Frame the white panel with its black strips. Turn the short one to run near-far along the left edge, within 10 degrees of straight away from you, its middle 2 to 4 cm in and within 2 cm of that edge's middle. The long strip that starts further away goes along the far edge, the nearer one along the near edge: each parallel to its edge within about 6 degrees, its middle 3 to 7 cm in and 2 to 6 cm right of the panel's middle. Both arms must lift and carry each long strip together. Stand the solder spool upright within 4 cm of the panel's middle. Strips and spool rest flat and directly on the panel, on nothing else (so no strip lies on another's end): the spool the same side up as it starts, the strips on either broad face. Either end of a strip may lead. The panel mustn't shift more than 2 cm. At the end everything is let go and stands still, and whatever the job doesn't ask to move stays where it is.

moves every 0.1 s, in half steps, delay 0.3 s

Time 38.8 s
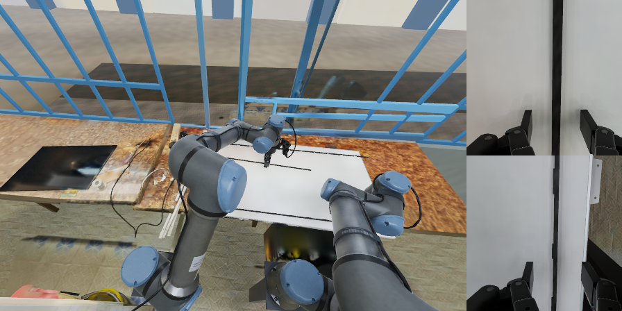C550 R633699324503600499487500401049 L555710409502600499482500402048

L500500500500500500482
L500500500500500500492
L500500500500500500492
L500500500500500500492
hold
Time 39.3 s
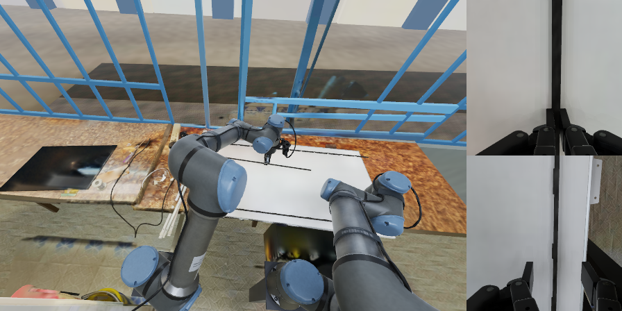C550 R633699324503600499487500401049 L555710409502600499481500402008

hold
L500488500
L500476500
L500466500
L501460502
L501460502
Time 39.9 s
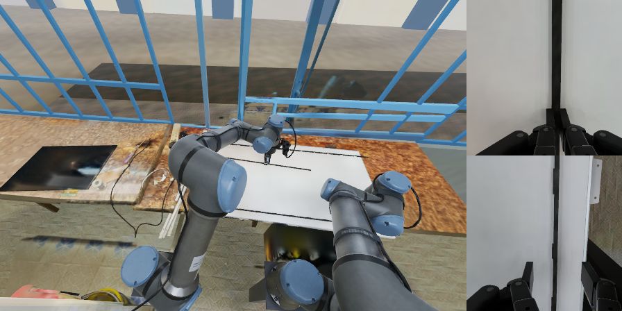C550 R633699324503600499487500401049 L555710409502600499481500402008

L501460502
L501472502
L501484502
L501492502
L501494502
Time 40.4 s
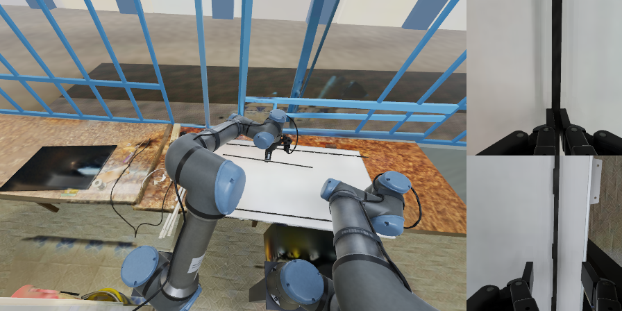C550 R633699324503600499487500401049 L555702409502600499481499402008

L500496500
hold
hold
hold
hold
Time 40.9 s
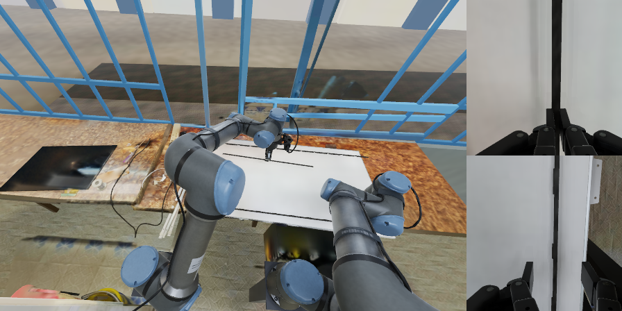C550 R633699324503600499487500401049 L555701409502600499481500402008

L494500502500496500492
L477500505500486500492
L449500510500472500492
L422500513500458500492
L399500514499446498492
L382502513497436499492
L368504508497428499492
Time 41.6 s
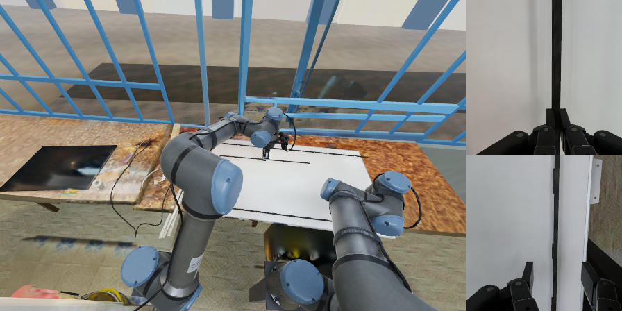C550 R633699324503600499487500401049 L549701410502600500492500400008

L359504500498422501492
L355506490498418501492
L352508483498416501492
L358512474498416501492
L364514468498418501492
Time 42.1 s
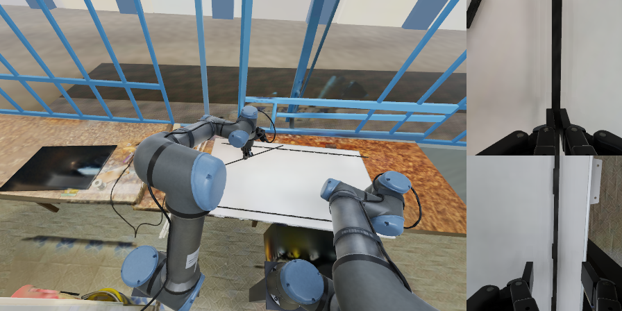C550 R633699324503600499487500401049 L521702412503600500544498410008

L378514463497422499492
L391514462497430499492
L410514461499438498492
L426512465500448500492
L445508471500460500492
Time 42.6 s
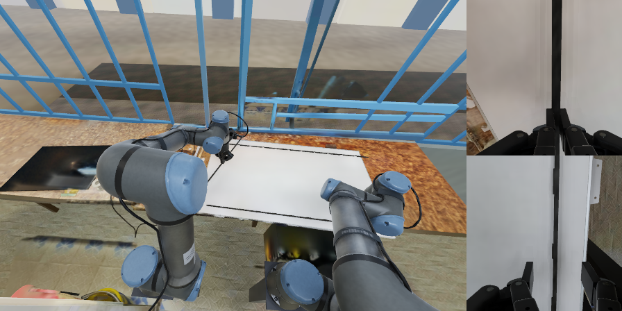C550 R633699324503600499487500401049 L490705405502600499589498455008

L466506482498476501492
L486504493498490501492
L496502498
hold
hold
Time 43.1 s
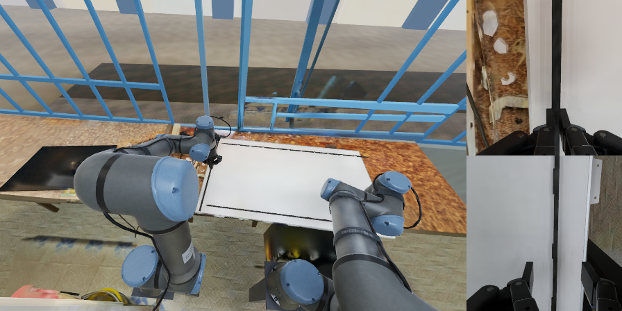C550 R633699324503600499487500401049 L477707399503600500599497486008

hold
L500504500
L500508500
L500510500
L502512499
L500510500
L500510500
L502510499
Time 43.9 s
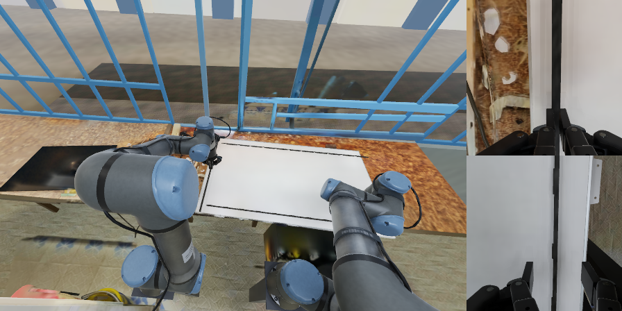C550 R633699324503600499487500401049 L476708399502600500599498487008

L502510499
L501508497
L501508497
L501508497
L500508500
